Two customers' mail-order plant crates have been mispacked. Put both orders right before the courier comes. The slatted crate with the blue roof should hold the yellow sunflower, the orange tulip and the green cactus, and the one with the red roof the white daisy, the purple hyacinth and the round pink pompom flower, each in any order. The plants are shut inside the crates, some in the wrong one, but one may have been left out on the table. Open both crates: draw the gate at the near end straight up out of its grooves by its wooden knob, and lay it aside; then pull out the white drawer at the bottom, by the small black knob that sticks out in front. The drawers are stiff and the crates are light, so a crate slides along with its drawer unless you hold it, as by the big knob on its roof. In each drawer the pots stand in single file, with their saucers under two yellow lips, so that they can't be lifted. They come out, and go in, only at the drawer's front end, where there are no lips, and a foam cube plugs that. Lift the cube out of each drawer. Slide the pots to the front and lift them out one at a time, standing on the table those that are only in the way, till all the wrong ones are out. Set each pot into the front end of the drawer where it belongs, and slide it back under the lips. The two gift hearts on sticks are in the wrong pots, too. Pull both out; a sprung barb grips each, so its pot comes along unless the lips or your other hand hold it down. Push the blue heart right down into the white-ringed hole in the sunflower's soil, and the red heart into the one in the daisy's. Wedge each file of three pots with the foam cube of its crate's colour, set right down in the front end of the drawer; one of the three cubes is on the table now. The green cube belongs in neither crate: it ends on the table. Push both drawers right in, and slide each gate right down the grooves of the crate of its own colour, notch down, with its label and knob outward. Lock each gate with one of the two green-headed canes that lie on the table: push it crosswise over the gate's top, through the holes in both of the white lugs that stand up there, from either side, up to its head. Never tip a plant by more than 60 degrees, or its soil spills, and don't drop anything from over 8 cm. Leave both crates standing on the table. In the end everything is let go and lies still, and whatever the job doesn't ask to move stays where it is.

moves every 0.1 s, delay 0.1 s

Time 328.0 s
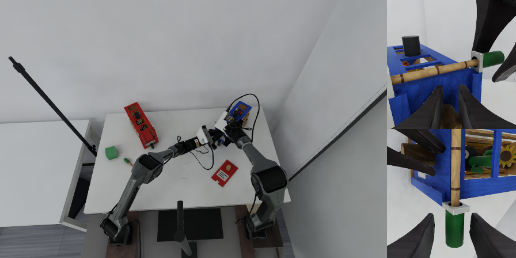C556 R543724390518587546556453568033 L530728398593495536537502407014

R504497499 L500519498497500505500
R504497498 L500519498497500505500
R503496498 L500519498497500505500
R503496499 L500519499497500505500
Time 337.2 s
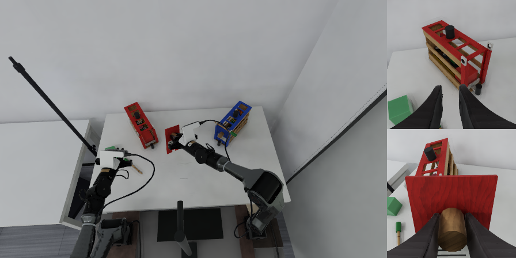C556 R466704379439539569579527555022 L411700355505539592600504493015

R452435547534512505490
R454437543532514506490
R463447532528514506490
R471454522524512505490
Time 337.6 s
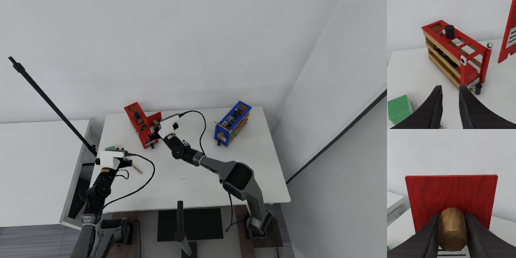C556 R445697392443517580582513556022 L411700355505539592600504493015

R482463510518509504490
R489467502514506503490
R496467497511504503490
R500465496510503504490
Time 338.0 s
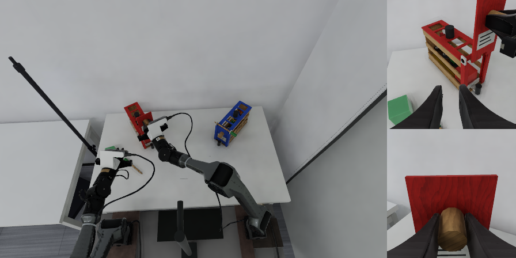C556 R434702395447512584584505553022 L411700355505539592600504493015

R504458498511504505490
R508452501511504506490
R510449503511504507490
R511448503511504507490
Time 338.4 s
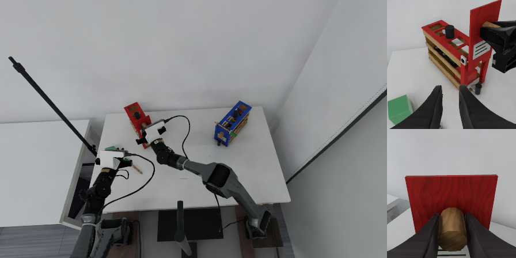C556 R432705393446514583584504554022 L411700355505539592600504493015

R511448503511504507490
R511448503511504507490
R509452502510504506490
R507463501508503505490
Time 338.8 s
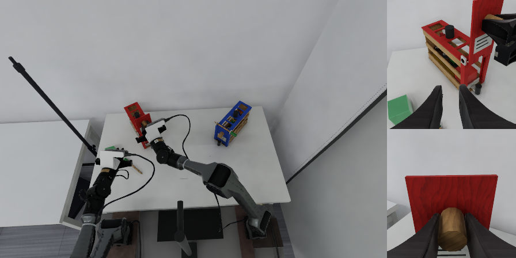C556 R433700394447509585585504552022 L411700355505539592600504493015

R504479501505501503490
R501495500
R499503500
R500505501
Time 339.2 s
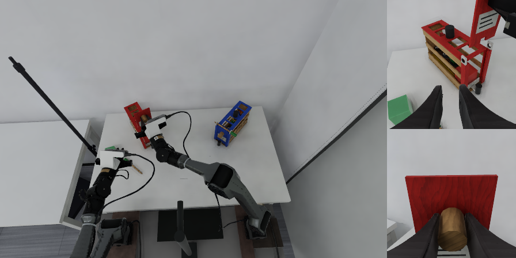C556 R434691394449501586586505551022 L411700355505539592600504493015

R500505501
R500505501
R500505501
R500505501
R500504500
R499503500
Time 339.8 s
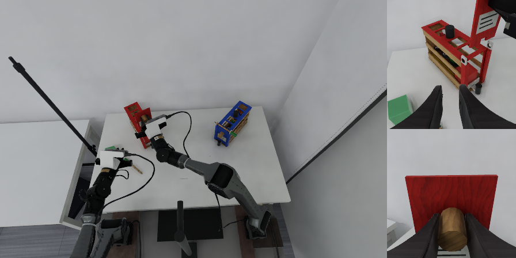C556 R434692394449501586586505551022 L411700355505539592600504493015

R499502500
hold
hold
hold
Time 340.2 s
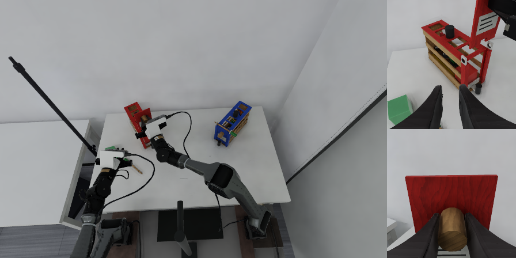C556 R434692394448502586586505551022 L411700355505539592600504493015

R498502500499500499490
R497504500
R496506500499499498490
R495506500
R495506500499499498490
R495505500
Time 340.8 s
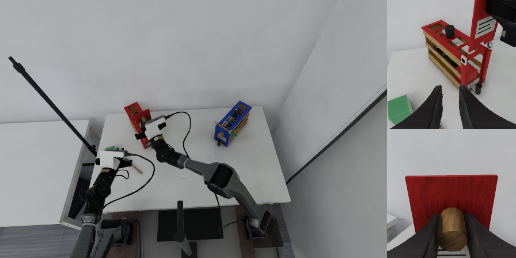C556 R433694394448504585585503552022 L411700355505539592600504493015

R497503500
R498501500
hold
hold
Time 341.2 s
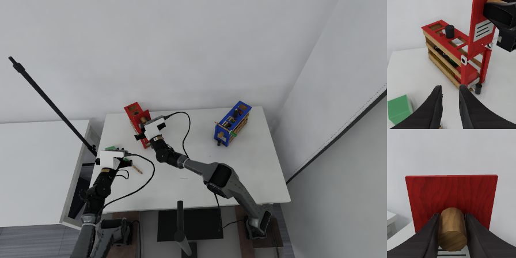C556 R433695394447504585585502553022 L411700355505539592600504493015

hold
hold
hold
hold
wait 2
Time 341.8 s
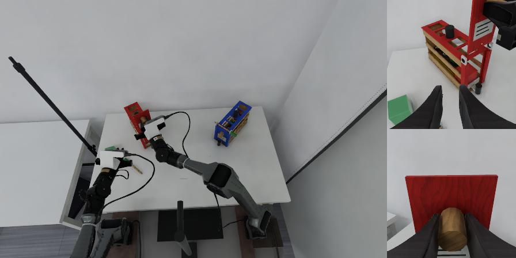C556 R433695394448504585585502552022 L411700355505539592600504493015

R498504500499499499490
R497509501
R496513501
R497515502498500498490
R497512501
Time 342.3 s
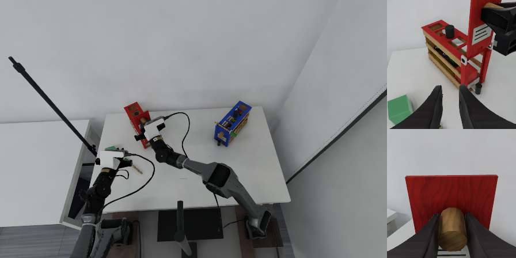C556 R432698395447506585585502553022 L411700355505539592600504493015

R498510501499500498490
R498508500
R499507500500500499490
R499505500
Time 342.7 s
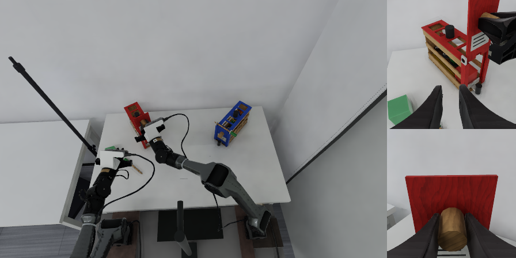C556 R431702395447508585585501553022 L411700355505539592600504493015

R499504500
R499504501
R498505502
R499504501
R500501499
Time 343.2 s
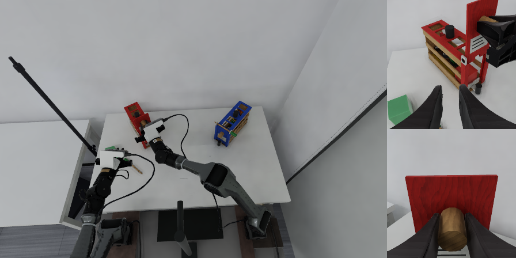C556 R431704395448509585585500553022 L411700355505539592600504493015

R501500499500500500490
R501501499
R500503499
R499505500500500499490
R499505500
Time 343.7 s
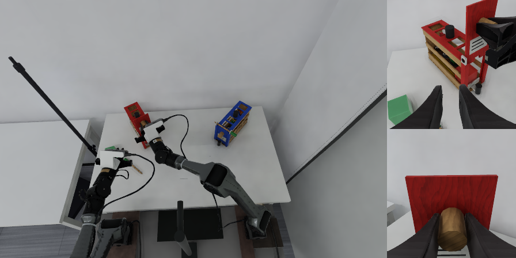C556 R431704395448509585585501553022 L411700355505539592600504493015

R500503500
hold
R501498500
R501498500
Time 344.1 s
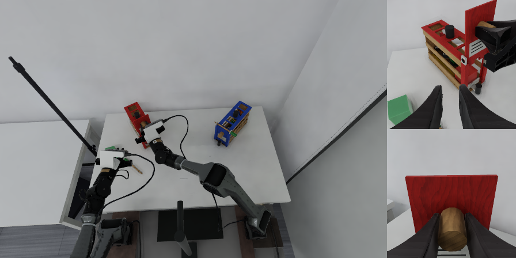C556 R431706395448510585585500553022 L411700355505539592600504493015

R501498500
hold
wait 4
R500507500
R500515500
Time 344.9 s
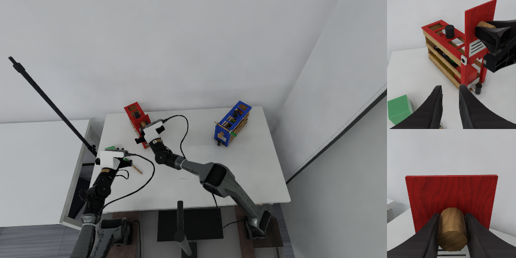C556 R430706395447510584585500553022 L411700355505539592600504493015

R500523500
R500531500
R500534501500500500490
R500534501
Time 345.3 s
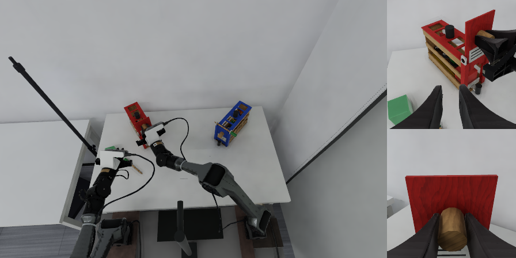C556 R431712395447510584585500553022 L411700355505539592600504493015

R500533500501500501490
R500534501
R500535501
R501535501
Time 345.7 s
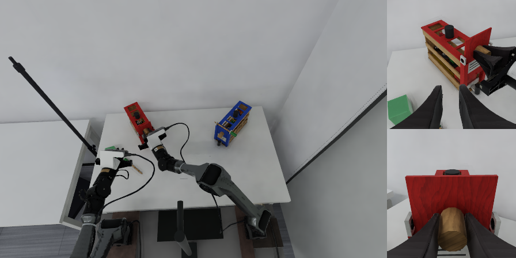C556 R430721395446509584584501554022 L411700355505539592600504493015

R501531501
R502527501
R502522501
R502518501
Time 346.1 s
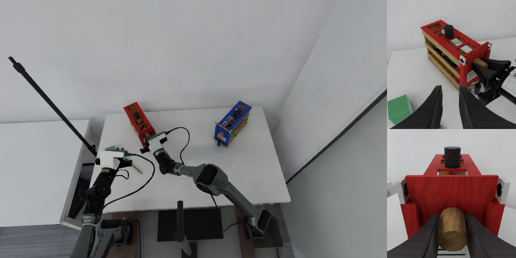C556 R430730395446509584584500554022 L411700355505539592600504493015

R502517501501502501490
R502516501
R502511500
R502506500
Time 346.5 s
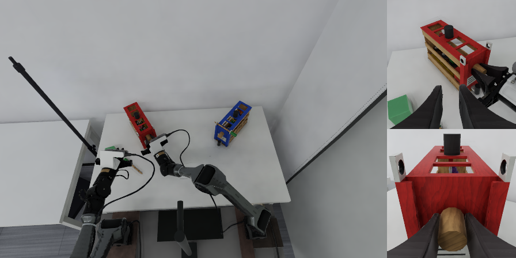C556 R430735395446509584584500554022 L411700355505539592600504493015

R502506501
R502506501
R502506501
R502505501
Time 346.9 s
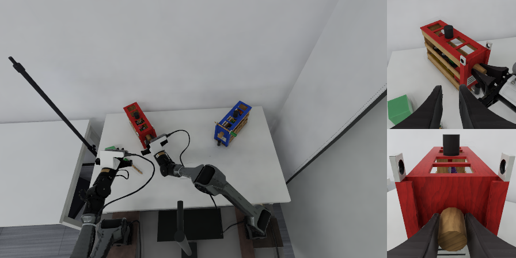C556 R430735395447508584584501554022 L411700355505539592600504493015

R502505501
R502505501
R502505501
R502505501
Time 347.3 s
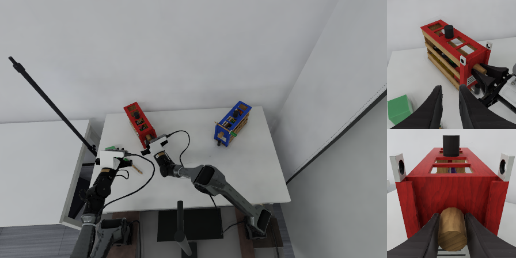C556 R430735395447507585585501553022 L411700355505539592600504493015

R502504501
R502504500
R502504501
R501504500
R501504500
R501503501
R501503500
R501503500499500500529 L500500500500500500525
R501503500499500500529 L500500500500500500525
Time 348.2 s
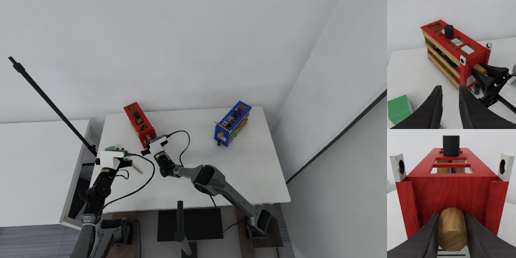C556 R430735395447507585585500553024 L411700355505539592600504493021

R501502500500500500523 L500500500500500500513
R499490501501500501505
R498480502503500503500
R498480502503500503500
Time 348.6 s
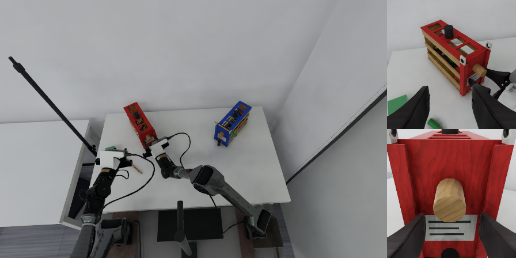C556 R431741394447512584585500553050 L411700355505539592600504493040

R498482502503500502500
R499486501
R499492501
R504497493 L501504504496499497500
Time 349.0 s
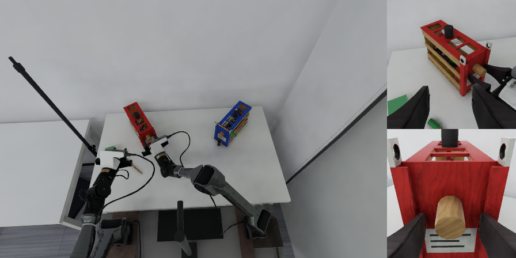C556 R431737395447509585585501553050 L411700355505539592600504493040

R508498485 L503508509491499493500
R518495473500498499500 L504516516484496489500
R523492463500496499500 L504520520479495486500
R533486457499492498500 L500528523473490483500
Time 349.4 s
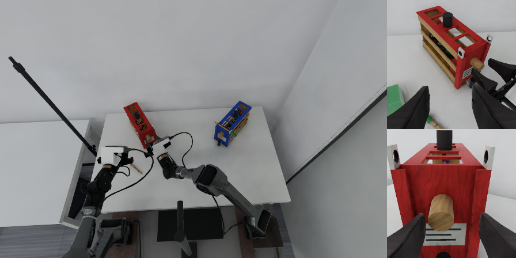C556 R436735391448510585585499552050 L411705358506550586600493497040

R541480456499490497500 L498535523468487482500
R548482454497487496500 L492539521466482483500
R552486453496485496500 L488541517466479486500
R542493461495481498500 L483542512467475490500
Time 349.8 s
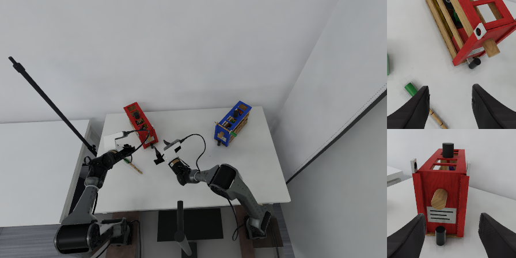C556 R451726377439513578578498562050 L410718366507577564595476519040

R530499468494477501500 L479542508467473493500
R513508483492476501500 L476541504467472496500
R502514493491476501500 L474539501468471498500
R485518513492478500500 L477532498471475498500
